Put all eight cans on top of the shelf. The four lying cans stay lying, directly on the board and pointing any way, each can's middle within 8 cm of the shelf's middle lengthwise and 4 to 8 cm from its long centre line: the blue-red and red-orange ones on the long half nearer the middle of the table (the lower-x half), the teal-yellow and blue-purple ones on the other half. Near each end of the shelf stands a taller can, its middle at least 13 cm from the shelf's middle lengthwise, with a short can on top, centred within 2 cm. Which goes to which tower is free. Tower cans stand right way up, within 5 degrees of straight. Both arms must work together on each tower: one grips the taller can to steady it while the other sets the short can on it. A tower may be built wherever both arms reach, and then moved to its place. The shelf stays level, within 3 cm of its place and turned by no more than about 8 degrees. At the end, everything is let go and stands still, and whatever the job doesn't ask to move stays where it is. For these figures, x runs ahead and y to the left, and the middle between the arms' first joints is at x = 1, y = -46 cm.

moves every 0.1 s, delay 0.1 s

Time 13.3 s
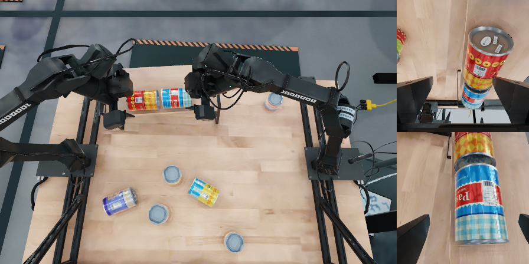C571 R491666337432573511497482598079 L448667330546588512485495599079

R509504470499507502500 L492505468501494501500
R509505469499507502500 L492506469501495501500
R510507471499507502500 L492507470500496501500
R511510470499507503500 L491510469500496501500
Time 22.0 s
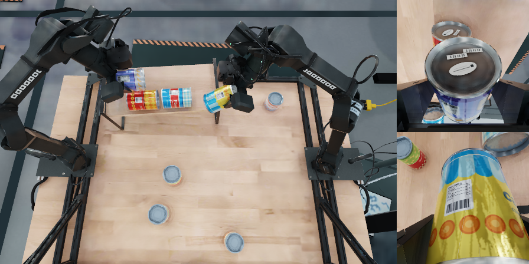C571 R521663337455588482496518598067 L446660350541591508484499599067

R498498533500497512490 L506511532500504497490
R493500533501498514490 L507514532501503497490
R492502530501499513490 L507515530501503497490
R486503528502500513490 L507518527501503497490
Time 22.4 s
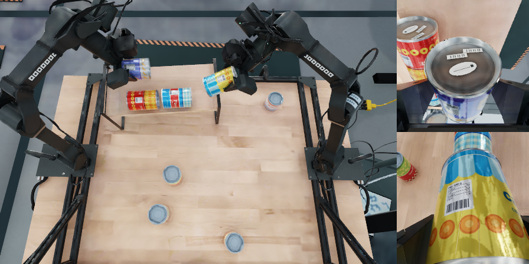C571 R520662350441578481490516598067 L449665363545589506488500599067

R479505528502500513490 L507522525500503497490
R476505525503500512490 L506523522500502497490
R474506522503501511490 L504523514
R471507519503502510490 L503523507
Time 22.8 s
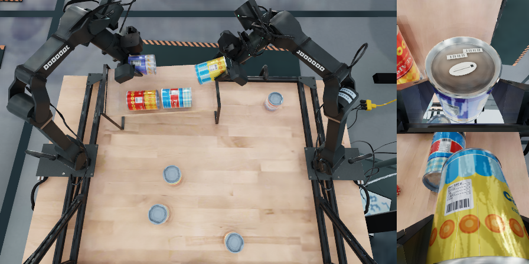C571 R512664361428568484488511599067 L451674372549587504491500600067

R469507517502502509490 L503522503
R469508515502502508490 L502517502
R467508514502502508490 L501512501
R467509513502502507490 L501510500
